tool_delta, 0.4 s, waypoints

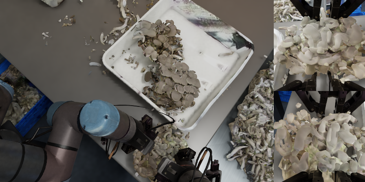R 108 732 19, -12 92 37, 57 -24 79, 21. L 20 736 89, 36 93 -3, -59 21 -78, 22. Camera 808, -1 94 33, 100 1 0

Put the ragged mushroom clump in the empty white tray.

R503503491500500500501 L504498492500501500499
